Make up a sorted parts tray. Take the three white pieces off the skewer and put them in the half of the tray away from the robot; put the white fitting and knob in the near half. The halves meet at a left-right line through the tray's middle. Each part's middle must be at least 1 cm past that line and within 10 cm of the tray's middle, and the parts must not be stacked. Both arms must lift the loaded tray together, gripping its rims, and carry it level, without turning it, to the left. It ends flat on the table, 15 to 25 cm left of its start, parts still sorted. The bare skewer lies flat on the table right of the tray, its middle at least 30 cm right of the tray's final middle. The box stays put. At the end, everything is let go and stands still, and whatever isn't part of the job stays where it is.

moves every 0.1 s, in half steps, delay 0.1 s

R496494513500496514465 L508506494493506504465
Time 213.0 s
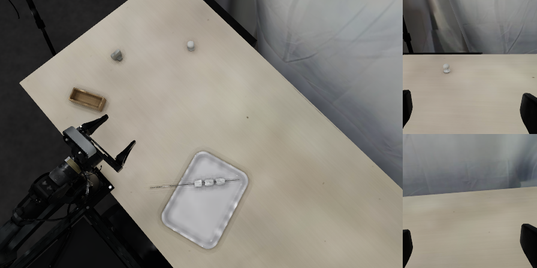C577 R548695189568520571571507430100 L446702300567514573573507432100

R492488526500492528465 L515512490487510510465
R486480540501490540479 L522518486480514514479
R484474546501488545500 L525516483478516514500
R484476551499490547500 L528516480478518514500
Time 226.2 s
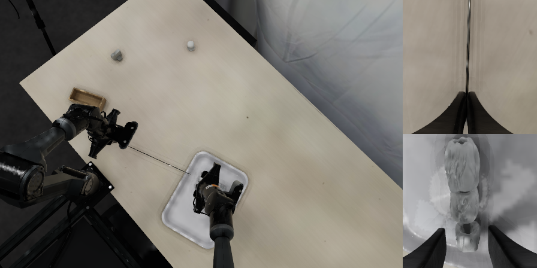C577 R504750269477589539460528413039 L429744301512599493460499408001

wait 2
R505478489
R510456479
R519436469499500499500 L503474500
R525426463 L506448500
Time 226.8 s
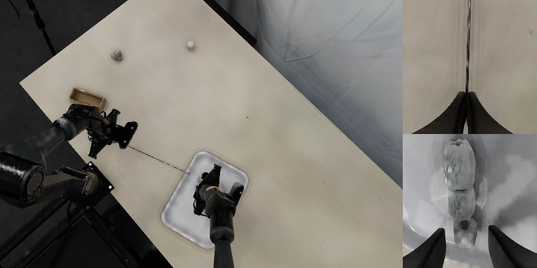C577 R505748267477589539460528413039 L429743301512599493460499409001

R536436454493500496500 L530448492501502499499
R544450446490498493500 L554460485501504499499
R553470437487498490500 L570482482503504497499
R558482434484498488500 L579494485504504496499
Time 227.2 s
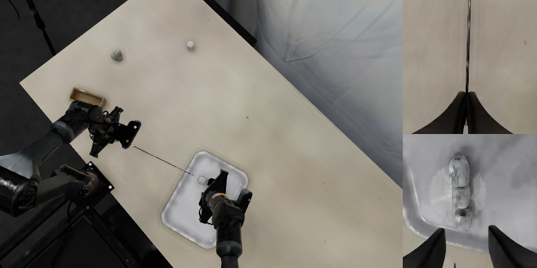C577 R511738259479591536461526412039 L436735300513599495456501410001

R561488434484498488500 L582500485504504496499
R561488434483498486500 L586504489507504496499
R561488434483498486500 L589506492507502496499
R561490434483498486500 L589508492507502496499
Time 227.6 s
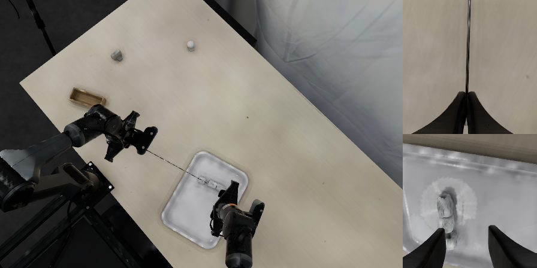C577 R520736250485595528464521409039 L448735297514599497452504412001

R561490434484498488500 L588508490506502494499
R561490434484498488500 L588506490507504493499
R563490433483496486500 L589506489507504493499
R563488433483496486500 L590506490507504493499
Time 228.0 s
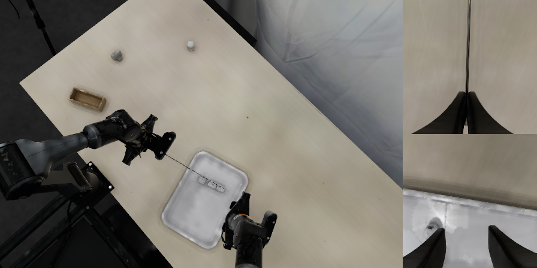C577 R530735240491597520465516408039 L462736295516599499449508414001

R563488433483494486500 L590506490506504494499
R563488433484496485500 L589506489506504494499
R563490430484494485500 L590506487508504494499
R563490430483496486500 L590508487508504494499
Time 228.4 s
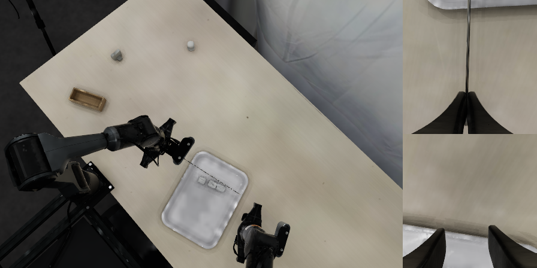C577 R538734232496599513467511406039 L474736293518598501447511416001

R563488430483496486500 L590508487507504493499
R564488431481496485500 L590508487506506494499
R564488431481496485500 L590506484506506494499
R563488430481496485500 L590506484506506494499
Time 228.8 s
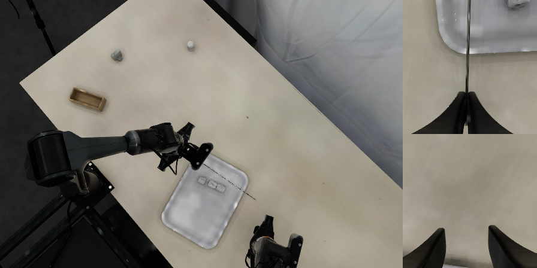C577 R548733221503600504470505405039 L490737291520598505443516419001

R543490450487496490500 L587506485506506494499
R524490470493496493500 L585508485506506494499
R511492486 L583508483504504496499
R507492490 L582508482506504497499
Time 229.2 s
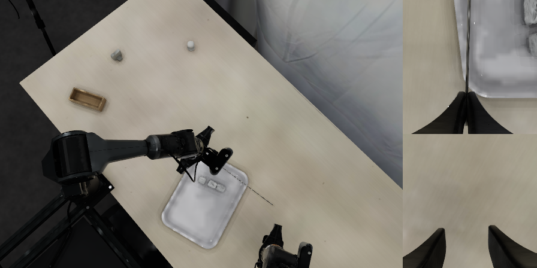C577 R553733216507600500471502404039 L505737289525597507441521422001

R506492491 L580508480506506497499
R506492491 L580508480506506497499
R506494491 L582508482506506497499
R503496494 L582508482506506497499
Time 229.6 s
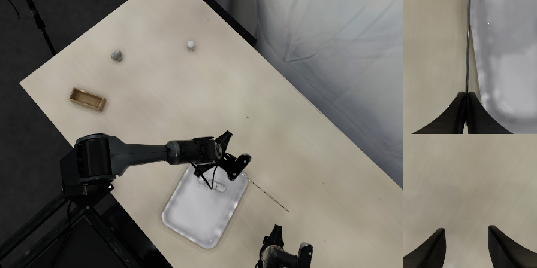C577 R554732215508600499472501404039 L518738287526596510438525425001

R501498496 L582508482506506497499
L582508482506506497499
L580508480504506496499
L580506480504506496499
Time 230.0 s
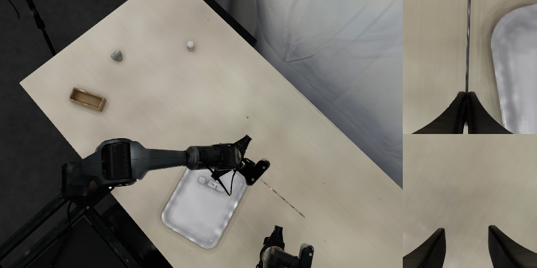C577 R554731215508600499472501404039 L532739285529595512436529429001

L580508480504506499499
L579508482504506499499
L551508485
L539522488503504500499
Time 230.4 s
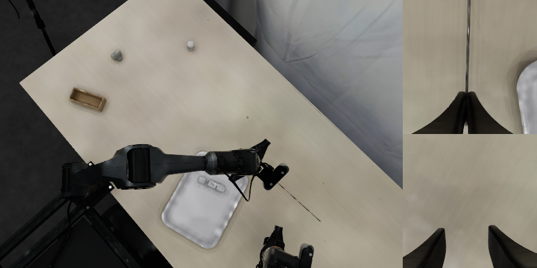C577 R554731215508600499472501404039 L544740282531594513435531431001

L535532490504504499499
L537538488504504499499
L524538490
L514534491
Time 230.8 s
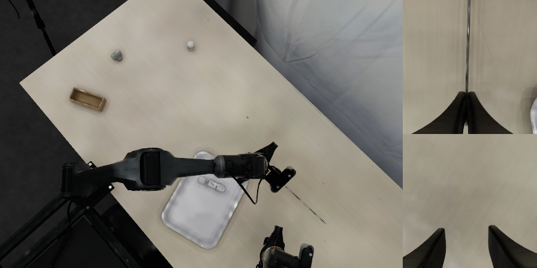C577 R554731215508600499472501404039 L549744282531594514434532432001

L506530494
L508524494
L508524494
L508526494
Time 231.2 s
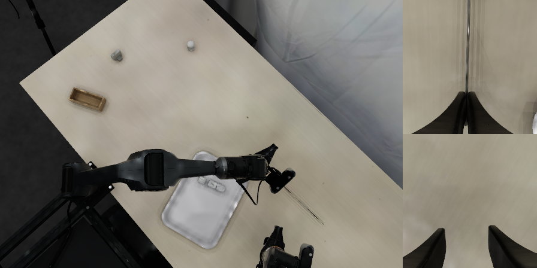C577 R554731215508600499472501404039 L549748282531594515433532433001

L507528493
L506526494
L506520494
L506514494
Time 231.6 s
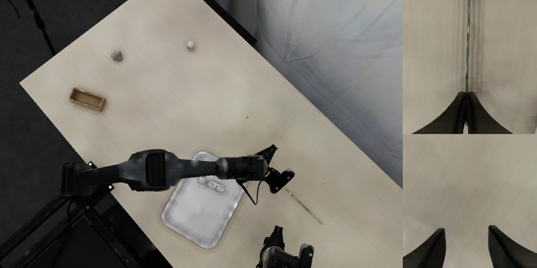C577 R554731215508600499472501404039 L549750282531594515433532433001

L504512493
L504510493
L506510494
L506508494
